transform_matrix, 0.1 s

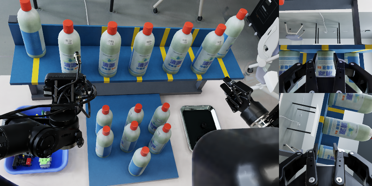R 469 -272 350, 90 42 -5, -4 20 98, 39. L 467 248 353, 86 2 -50, -2 100 0, 42. Camera -7 193 994, 54 -20 -82, -10 -98 17
right matrix: -0.425 -0.040 0.904 0.469 0.884 0.198 0.424 -0.272 -0.196 0.979 -0.049 0.350; gripper: 0.039
left matrix: -0.502 -0.021 0.864 0.467 -0.013 1.000 0.016 0.248 -0.865 -0.003 -0.503 0.353; gripper: 0.042

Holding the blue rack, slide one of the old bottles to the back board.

right matrix: -0.404 -0.006 0.915 0.479 0.913 0.062 0.403 -0.264 -0.059 0.998 -0.020 0.331; gripper: 0.038
left matrix: -0.500 -0.020 0.866 0.468 -0.014 1.000 0.015 0.247 -0.866 -0.005 -0.500 0.354
